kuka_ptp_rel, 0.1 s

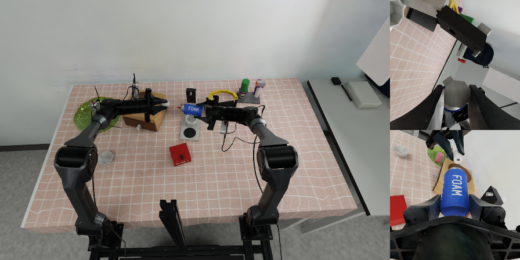R joints 2 103 -67 86 56 36, 421 -94 221, 41 85 -34, 85 -23 47, 46. L joints -6 111 -85 -83 58 -3, 454 52 239, 33 -89 -32, 43 -16 89, 22. Camera -158 -44 950, 55 -3 -83, -6 -100 0

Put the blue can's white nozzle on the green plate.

R: PTP_REL {A1 -0.01, A2 0.05, A3 0.04, A4 0.21, A5 0.08, A6 -0.14}
R: GRIP(33.8)
L: PTP_REL {A1 0.04, A2 0.01, A3 0.01, A4 0.01, A5 0.06, A6 0.01}
L: GRIP(9.4)
